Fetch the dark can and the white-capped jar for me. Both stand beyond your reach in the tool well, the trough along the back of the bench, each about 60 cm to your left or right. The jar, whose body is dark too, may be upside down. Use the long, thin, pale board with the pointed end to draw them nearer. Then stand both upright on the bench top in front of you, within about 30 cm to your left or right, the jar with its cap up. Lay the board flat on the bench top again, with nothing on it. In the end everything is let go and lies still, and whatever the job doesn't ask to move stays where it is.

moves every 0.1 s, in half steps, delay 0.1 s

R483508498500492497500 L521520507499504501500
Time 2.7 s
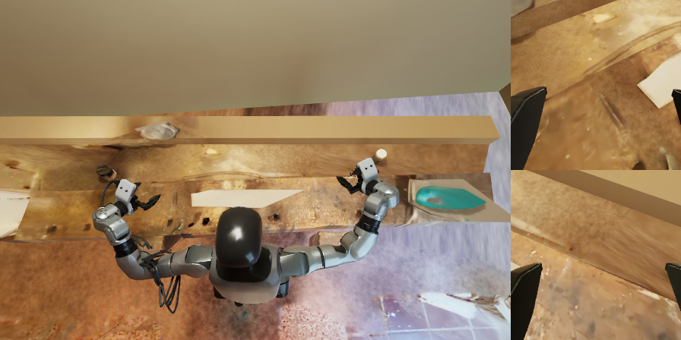C569 R578722332461562568590508544082e571706266 L407720317544558568585496448082e408713254

R469516495497484494500 L546538513499508504500
R455518495498476493500 L565552515497512506500
R466508498500482494500 L551538510496510504500
R462512497500480494500e501492487 L551540510496512504500
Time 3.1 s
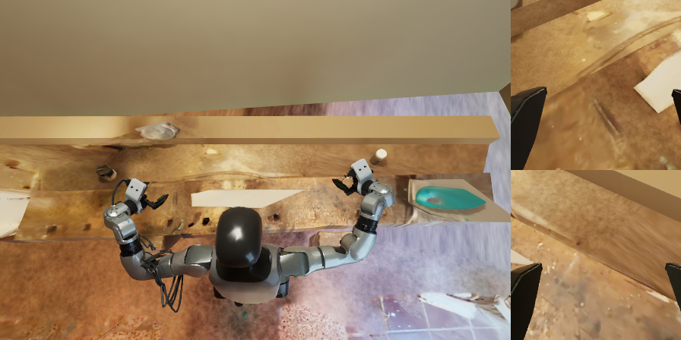C569 R573725331457565563585505552082e571707265 L414726320545560566583498445082e409717254

R456516494498478493500e502490486 L554544513494512506500e501508499
R450518494498476493500 L563548513496514507500e501510501
R439522494498470493500 L564544508493522510500
R435526493497466492500 L565540507495530511500
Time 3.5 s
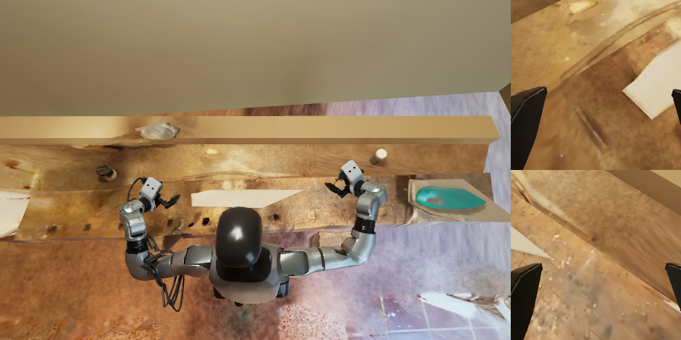C569 R565728329453568556578502563082e571707264 L423734322547564561579500439082e409719255

R428532492496462490500 L567542505493534516500
R428532489496462490500 L567542505493534516500
R428534489497464489500e500494506 L564540503492534517500
R429534488495464487500e499492510 L561538500490534516500
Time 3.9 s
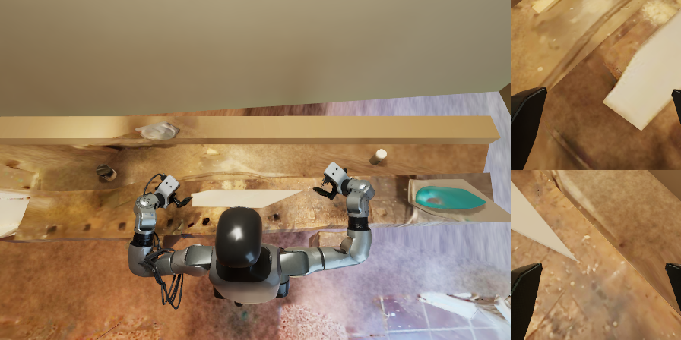C569 R553734328447573542562500579082e571708265 L434741323551571548566504425082e409717259

R426532488496462490500 L556532496489538517500
R425534489496462490500 L552528495489538517500
R430538489494464489500 L546526492488540519500
R433540489494464486500 L544524489488538519500
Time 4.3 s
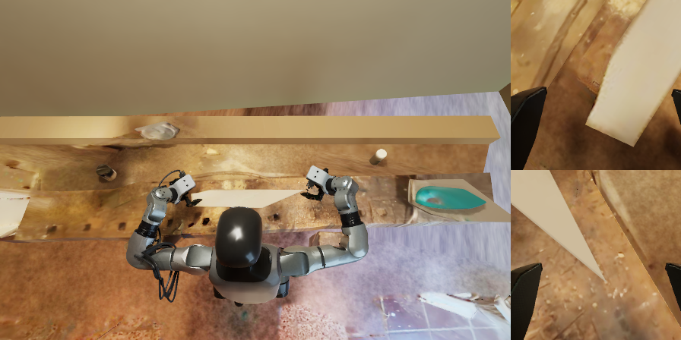C569 R542739326443577529545499590082e570708268 L442744323551579535548507413082e409712264

R435542487493464485500 L539524488486538517500
R435542485493464485500 L539530485483538517500
R442538486494468486500e485504536 L533538479481534517500
R450534488494472489500e485500533 L521542478479528522500
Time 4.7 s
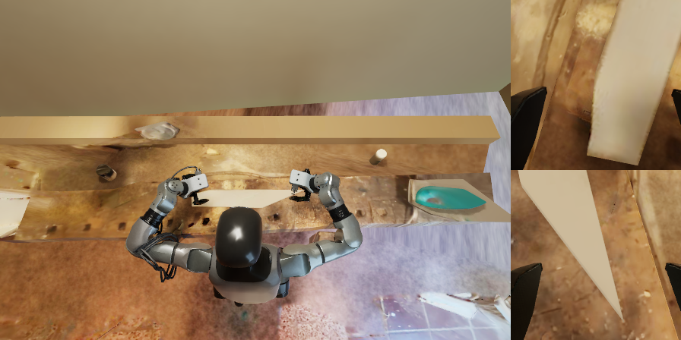C569 R530745324444582514523499597082e568711274 L451745324550584520525508403082e410706272

R459528491496478490500 L512530481486524520500
R472518492496486496500 L505516491493514513500
R479514496498490496500 L506512494495512509500
R480510500498490496500 L510506498496512507500
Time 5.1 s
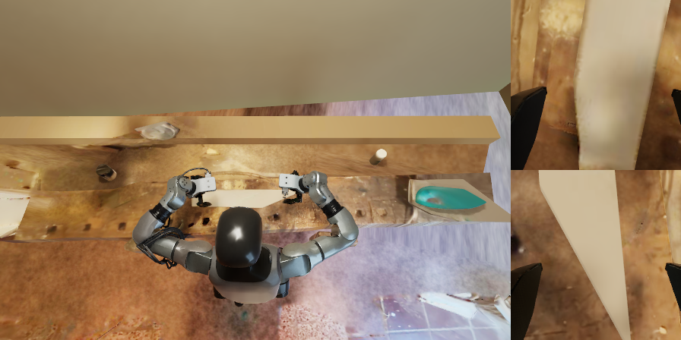C569 R523749322447585505511501599082e566711279 L453750321543590506511502401082e412710279

R477508501501488496500 L513504501499512507500
R482508499501490496500 L507504501499510507500
R486506500500492497500e493490513 L506502500499508507500
R482504502500492497500e492488514 L507500501499508504500
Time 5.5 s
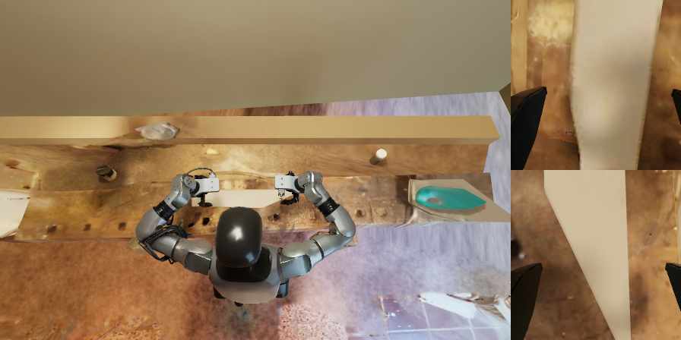C569 R520751322449586501504501600082e564712281 L455751320540592502504500400082e413711282

R482504499499492499500 L507500501499508504500
R483508498497492500500 L510500501499508504500
R489502500 L506498503500506503500e503490508
R493498504 Le502488504
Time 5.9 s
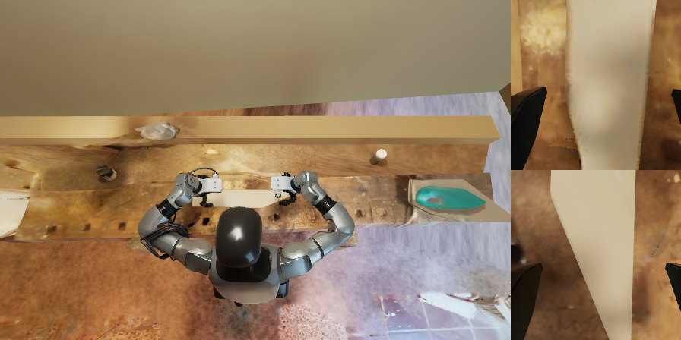C569 R518752321450587498500502600082e563711283 L456751320538593499500499400082e414712283

R496496504
R496496504 L504500501
R496496504 L504496504
R497496506 L503494506
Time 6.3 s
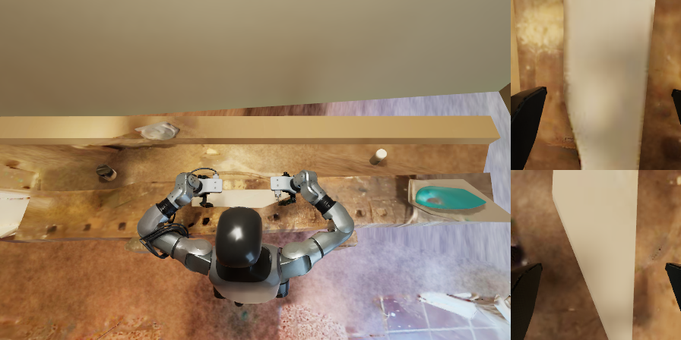C569 R518752321450587497499503600082e563711283 L456752320537593498499498400082e414711284

R497496506 L503496503
R499496504
hold
hold
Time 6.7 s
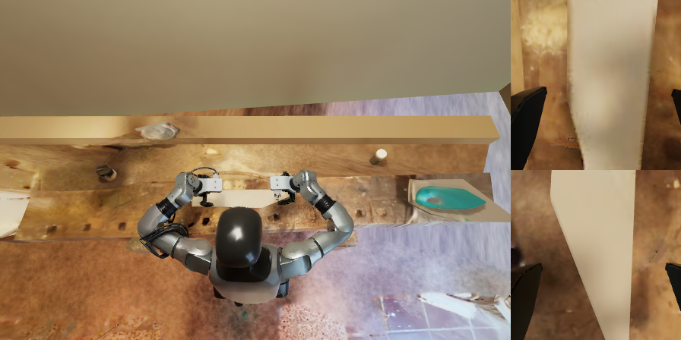C569 R517752321450587498499502600082e563711284 L456751320537593499499499400082e414711284

hold
R497508500 L500518500
R497516500500502500500 L499536499
R496522499 L497544497
R496524499 L499540499501502501500
R496526499500502500500 L499530501
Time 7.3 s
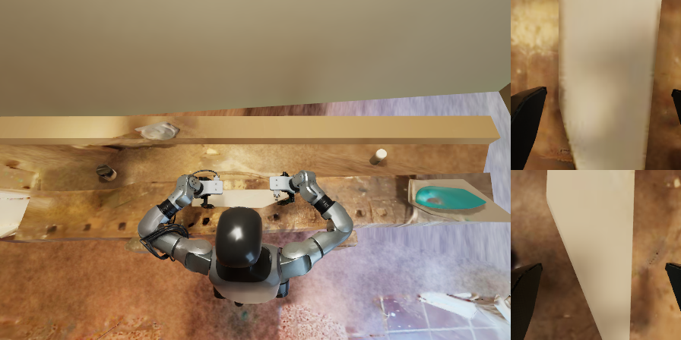C569 R516754322450586498500502600082e563712284 L456757320538592498499499400082e414713283

R497526500 L497524503
R497526497 L496520502
R496524499499502499500 L497520500
R497518497 L497514500
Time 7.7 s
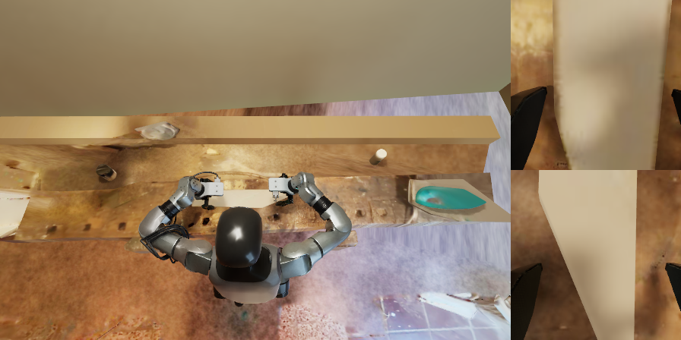C569 R516757322449586499501501600082e562714284 L456761320538592499498499400082e414714283

R500512497 L497508500
R503506497 L497504500
R501506499 L497504500
R501504499 L496504499499500501473
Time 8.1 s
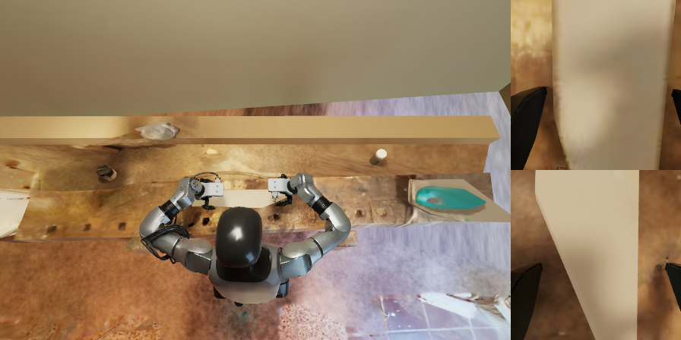C569 R516759322450586499501502600082e562715284 L456761320538592499498500400082e414715283

R500504497 L496504499499500501473
R500502497 L496504499499500501482
L496504499499500501482
L496504499499498501482
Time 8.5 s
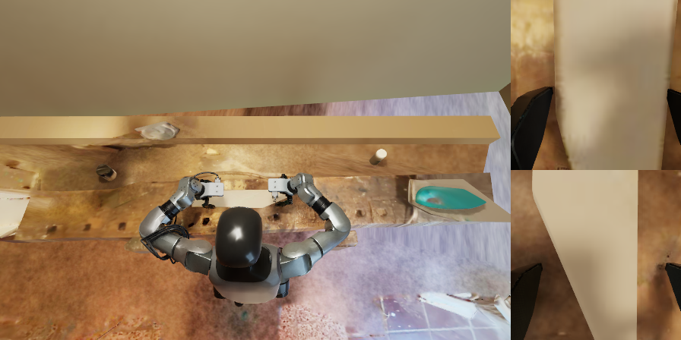C569 R516759322450587499502502600082e562715284 L457761320538592499497500400074e414715283

L497494500
L497484500
L499484499
L501478499
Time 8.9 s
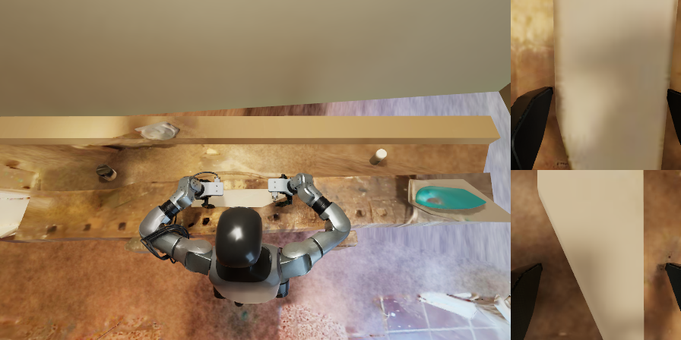C569 R516759322450587499502502600082e562715284 L456761320537593499499499400074e414714283

L506474500
L507472501
L508472500
L507474498
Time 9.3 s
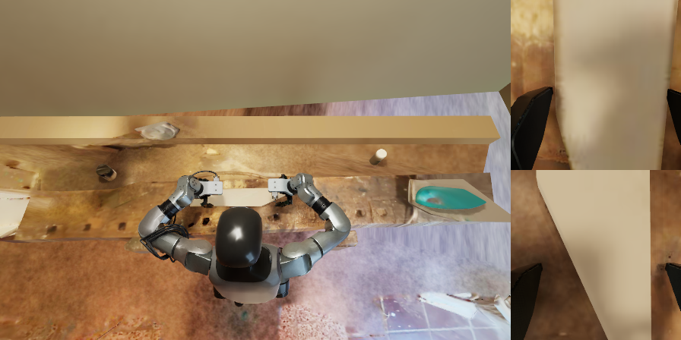C569 R516759322450587499502502600082e562715284 L455758320536593499500499400074e414713283

L506472500
L507476501
L507482501
L507488498
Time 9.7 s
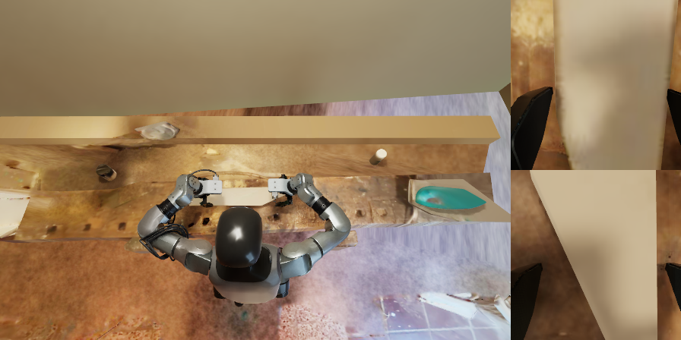C569 R516759322450587499502502600082e562715284 L455756320536593499500499400074e414712283

L507490498
L508490500
L507490501
L504492501
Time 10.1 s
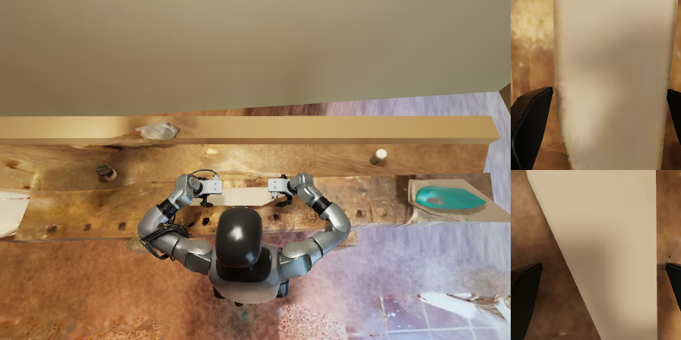C569 R516759322450587499502502600082e562715284 L455755320537593499500499400074e414712283

L503496500
hold
hold
hold
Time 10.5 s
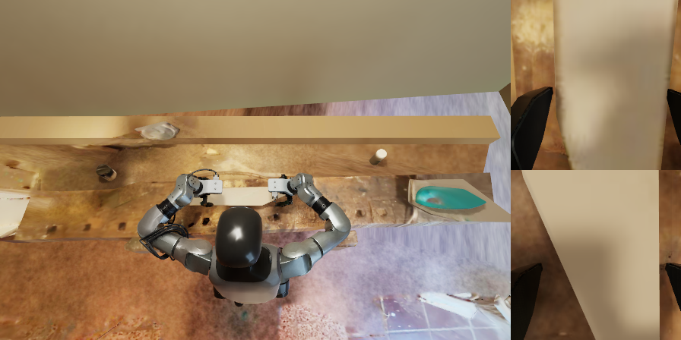C569 R516759322450587499502502600082e562715284 L456755320537593499499499400074e414712283

hold
R500500500500500500460
R500500500500500500460
R500500500500500500467
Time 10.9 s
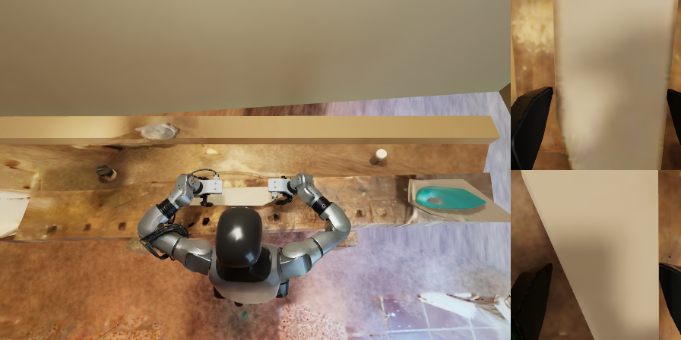C569 R516759322450587499502502600053e562715284 L456754320537593498499499400074e414712283

R500502500500500500483
R500500500500500500483
R500500500500500500483
L500500500500500500514
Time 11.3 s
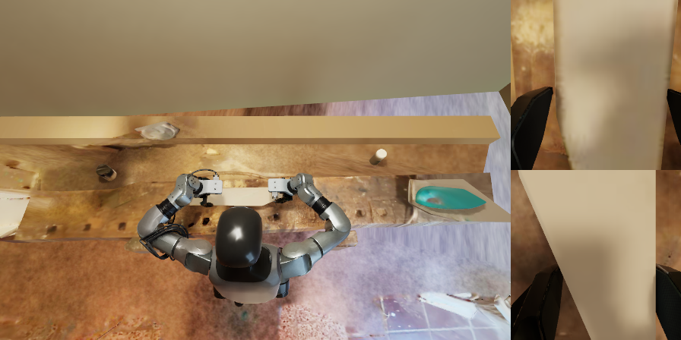C569 R516759322450587499502502600052e562715284 L456754320537593498498499400074e414712283

L500500500500500500509
L500500500500500500507
hold
hold
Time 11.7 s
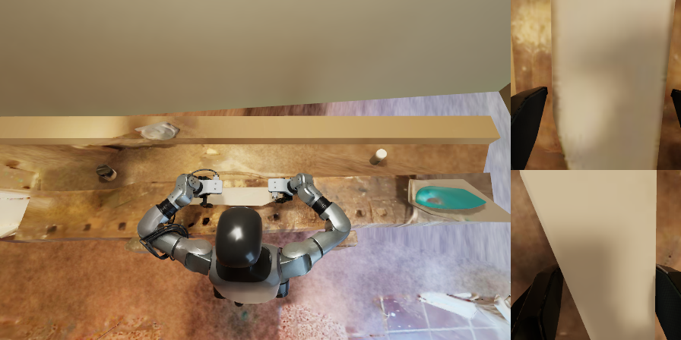C569 R516759322450587499502502600052e562715284 L456754320537593499499499400081e414711284

hold
L511472503501502499500
L524444506
L526440505500502497500
R513490515507508498490 L537452505496504496500
R529480530514518497490 L545458507494504494500
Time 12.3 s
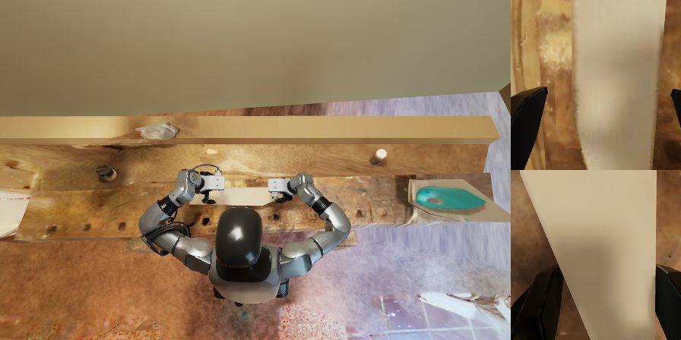C569 R516759322451587500503502600052e562714283 L461744321540592500496501400081e417709288

R535472539518522495490 L554458513496504493500
R542466546521526495490 L527478509e519474524
R548462548522528494490 L507496504e506476506
R539468540518522495490 L497506497493498502500
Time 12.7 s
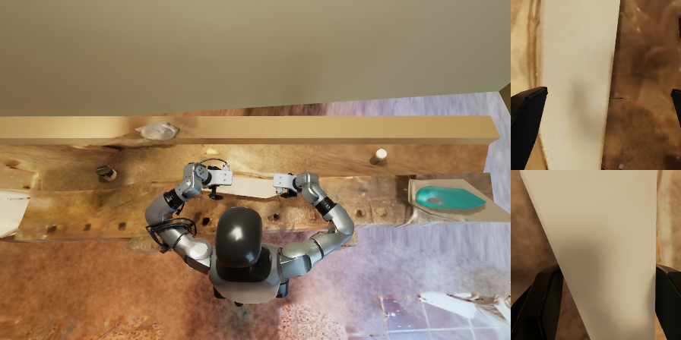C569 R524754330456588518517489598052e564712281 L467738324542591499494502400081e420707293

R543470536520522494490 L503508497
R552468538521526492490
R552468536518524492490
R555468533518524492490
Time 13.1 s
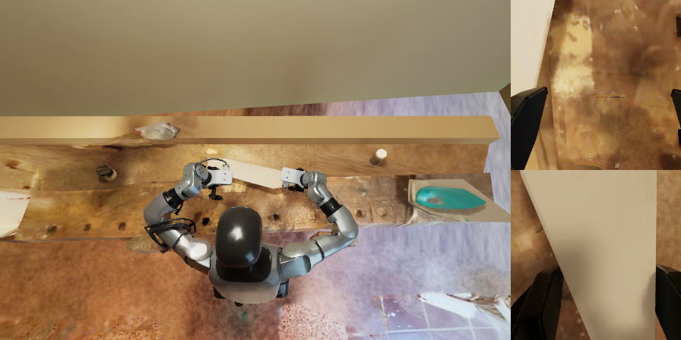C569 R532750336463587533530477593052e566709279 L467739323542591497494499400081e420705292

R564468534520526491490 Le498484496
R562468531518526490490 Le497482494
R564468528518524490490
R574468524519526485490 L499506499
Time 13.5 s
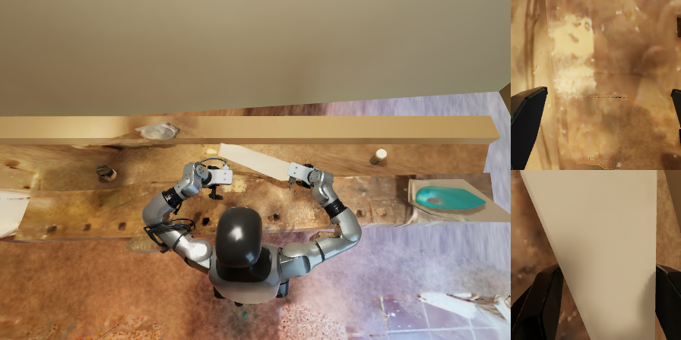C569 R540746339472585543539469587052e567707277 L468738323542591497494499400081e420703292

R574468524519526485490
R573468519517526485490
R578468517518526484490
R580470512517526485490
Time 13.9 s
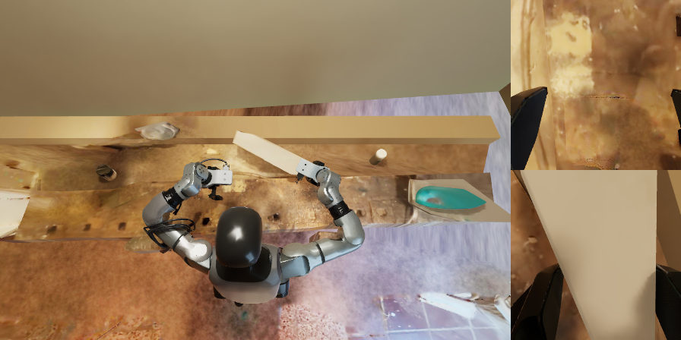C569 R552742342485583554547457577052e568705274 L467739323542591496494499400081e420703292

R579470509517524483490
R582468507517526483490
R582468504517526483490 Le498488496
R583468499515526481490 Le497486494
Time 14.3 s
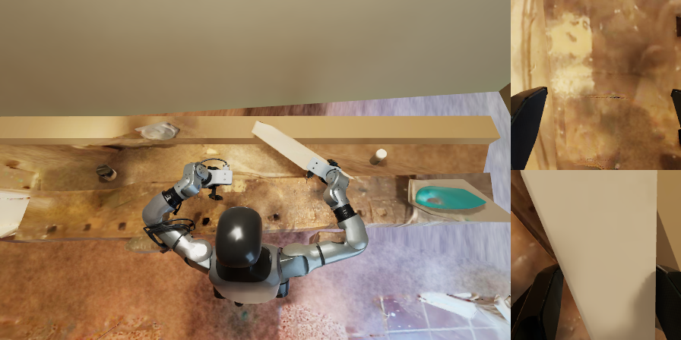C569 R566738343503578563553446565052e569702271 L467739323542591497494500400081e420703292

R585468495515526481490
R582470492512524481490 L500506497
R582468487514524480490
R583468482514526480490
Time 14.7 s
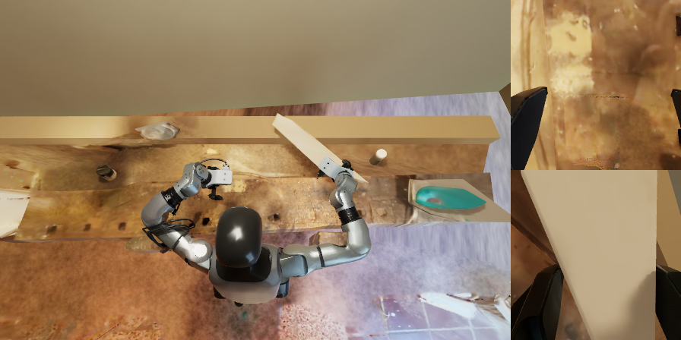C569 R578735342518573565555437555052e570700268 L467739323542591496494499400081e420701291

R579470481512524481490
R574468480512524481490
R580468474511526480490
R574470474511524480490
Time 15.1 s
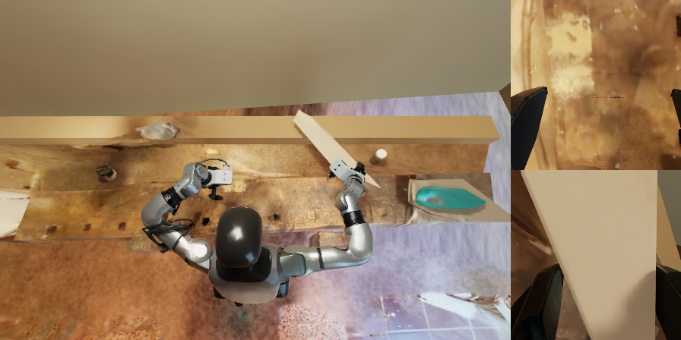C569 R592731337538566565553427543052e570697264 L467739323542591496494499400081e420701291

R574470469511524480490
R574470463509524479490e498482482
R569466466508522480490e498484484
R564460467512522478490
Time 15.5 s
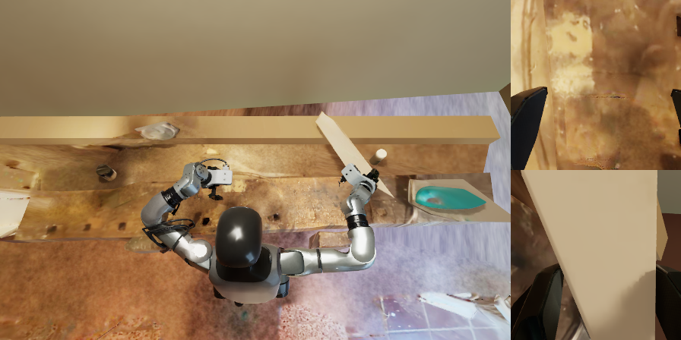C569 R604730329553561559550421536052e570694260 L467739323542591496494499400081e420701291

R567452464511524474490
R559454467511520477490
R559448467514520474490 Le498488496
R565458452508524472490 Le498488496
